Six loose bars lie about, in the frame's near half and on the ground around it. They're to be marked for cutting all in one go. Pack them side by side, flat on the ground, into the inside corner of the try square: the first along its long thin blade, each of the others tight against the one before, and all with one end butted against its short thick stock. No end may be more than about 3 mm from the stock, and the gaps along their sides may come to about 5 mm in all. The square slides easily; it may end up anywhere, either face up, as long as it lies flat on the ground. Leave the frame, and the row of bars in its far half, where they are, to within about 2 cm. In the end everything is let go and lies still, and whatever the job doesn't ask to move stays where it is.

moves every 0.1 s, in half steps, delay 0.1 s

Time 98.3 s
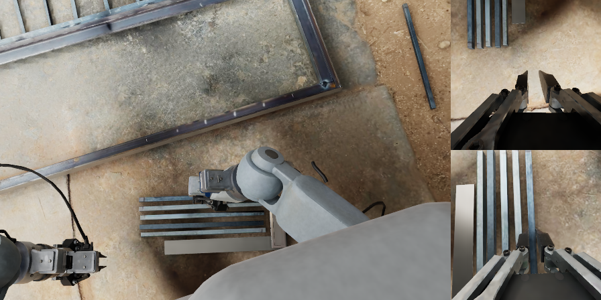C577 R485798288458591497496501600015e582703232 L435781249542591502502501400018e401660175

hold
R504502499
hold
R504480499
R504460499
R529440520502510500500
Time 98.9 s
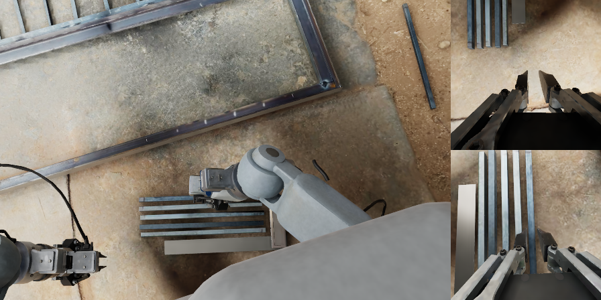C577 R485795289458591497496502600018e584702232 L435781249542591502502501400018e401660175

R555434535500520500500
R588450558500528500518
R606466571502532500518
R619484574500534498512
R617492575500534500500
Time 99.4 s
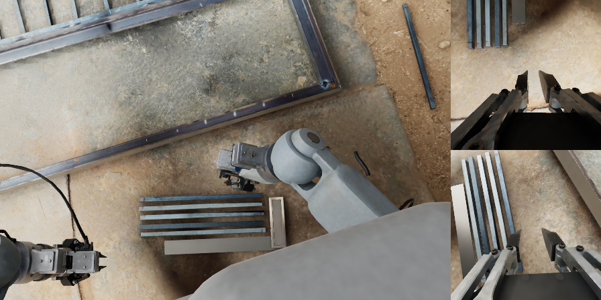C577 R503783301458591505516502599034e592700227 L435781249542591502502501400018e401660175

R621496576502534500500
R622500574500534498500
R621500574500534498500
R621502574500534498500
R624504571500534498500
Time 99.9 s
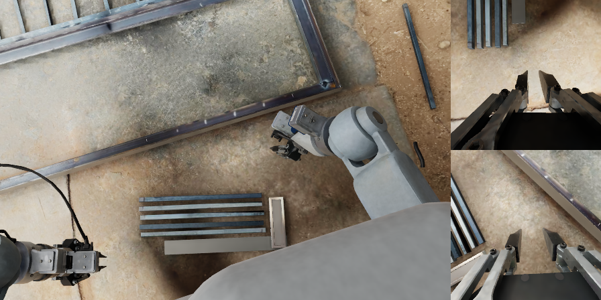C577 R529782319461590517542502591035e597698225 L435781249542591502502501400018e401660175

R624504573500534498500
R623502576500534498500
R621500578500534498500
R621500578500536500500
R621500576500536500500
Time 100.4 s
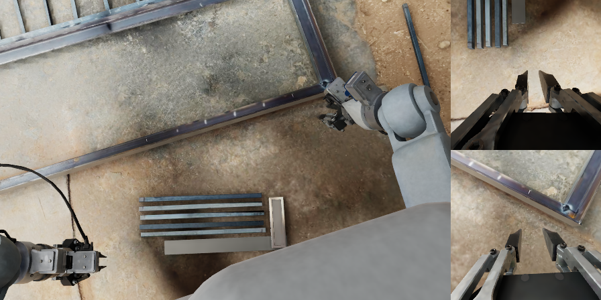C577 R561782340468591528569502573035e598698229 L435781249542591502502501400018e401660175

R622500574500534498500
R621500576500534498500
R621500576500534500500e484508559
R619500574500534500500
R617498575500534502500
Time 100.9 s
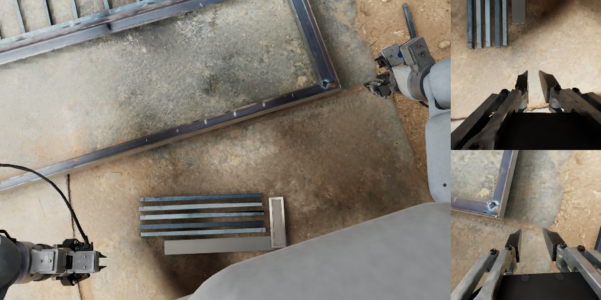C577 R589781357478591535586501552035e597700240 L435781249542591502502501400018e401660175

R610500572498534502500
R606500565498532500500e475496583
R587498561501528504500
R572502548500522502500
R564502539500520500500
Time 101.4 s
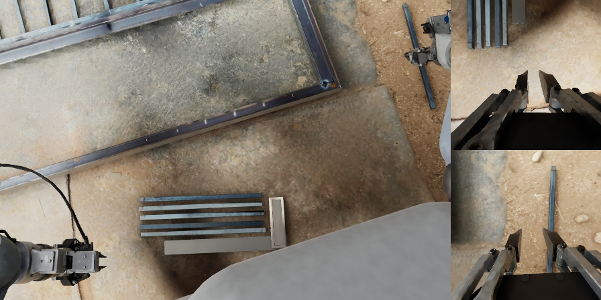C577 R618781376489591541597501525035e593699260 L435781249542591502502501400018e401660175

R542502526498514502500
R530504516498510502500
R518502506e486496521
R504504499e484500512
R494502499
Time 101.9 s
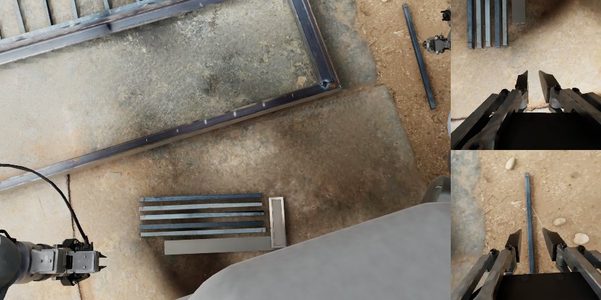C577 R627780381493591541599500516035e593696269 L435781249542591502502501400018e401660175

hold
hold
R502512498
R502522498
R502538498
R502550498
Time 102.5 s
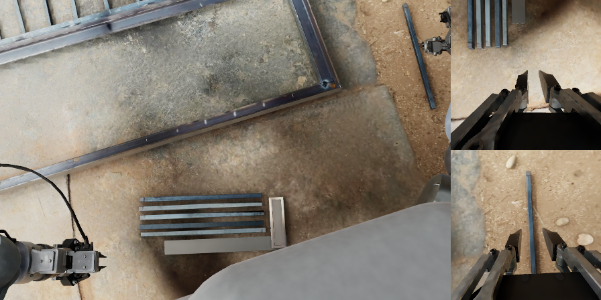C577 R626782382492591542599501516035e591696270 L435781249542591502502501400018e401660175

R499554496e488492527
R501554496e490492529
R496544499
R497540495
R502526498
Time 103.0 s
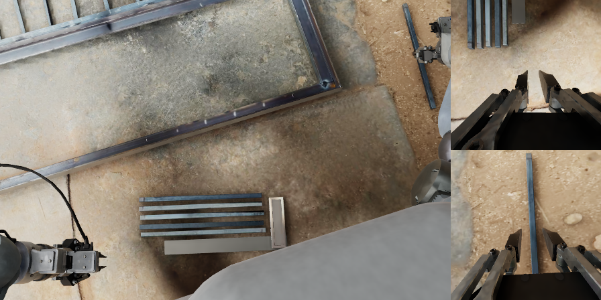C577 R626794382492591542599501516035e590694275 L435781249542591502502501400018e401660175

R502518498
R500510498500500500465
R502504498500500500465
R502500500500500500477
R502502498498500500490
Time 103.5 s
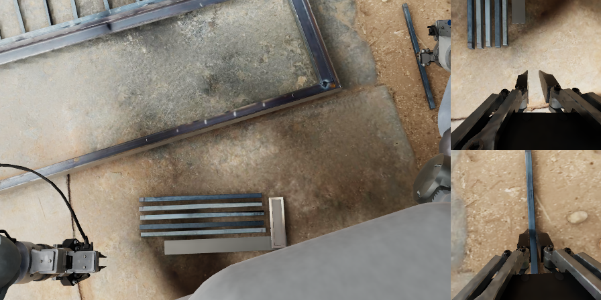C577 R626798382492591541599501516011e590693277 L435781249542591502502501400018e401660175

R502502498498500500490
R502500498500500500490
R502480498
R502460498
R503424503502494498490
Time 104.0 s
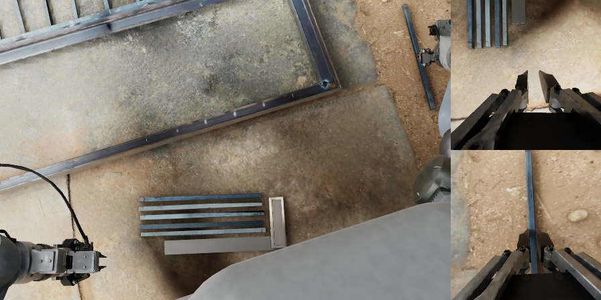C577 R626797381491591541599503515011e590694276 L435781249542591502502501400018e401660175

R500398502502490498490e496514470
R468400483503480497490e489522449
R433412464504472499490
R407452438502468498490
R398476434503468495490
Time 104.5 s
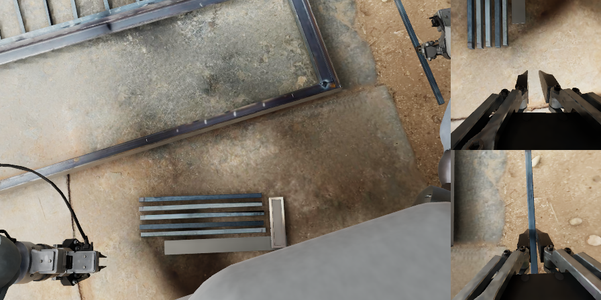C577 R618777376485591539596504529011e588698265 L435781249542591502502501400018e401660175

R388492428502468498490
R389496430500468498490
R393496431502468498490
R389496430502468500490
R386498427500468500490
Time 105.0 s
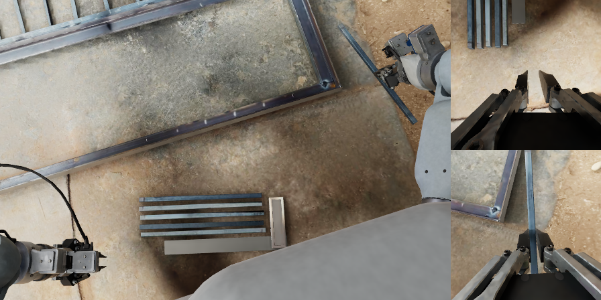C577 R590774360476591534584501554011e584703245 L435781249542591502502501400018e401660175

R388496428500468500490
R386496429500468500490e522492440
R386498429500468500490e533490446
R390500426502466498490
R386500427500466500490
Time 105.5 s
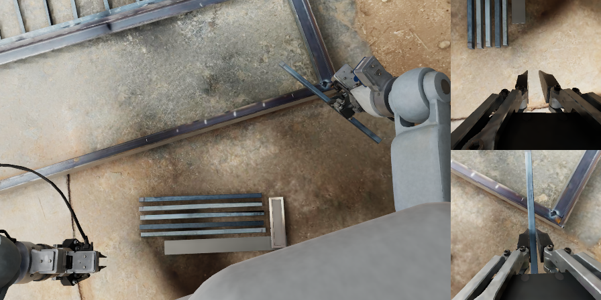C577 R558774340467591525564502577011e585702230 L435781249542591502502501400018e401660175

R384498427500468500490e520492471
R384496427500468500490e526490478
R385498423500466500490
R383498425500466500490
R383498425500468502490
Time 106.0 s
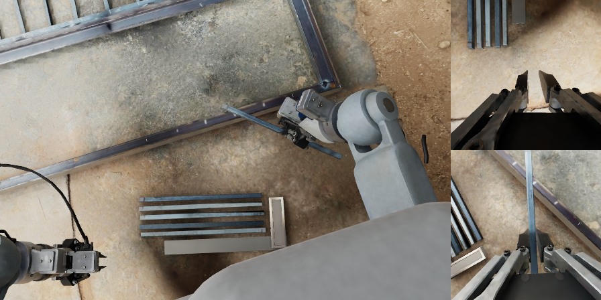C577 R533774324462591516542502591011e587701224 L435781249542591502502501400018e401660175

R381496426500468502490e506500509
R383500425500468500490e506502519
R387504431500466500490
R397512439500470502490
R408520444500474502490
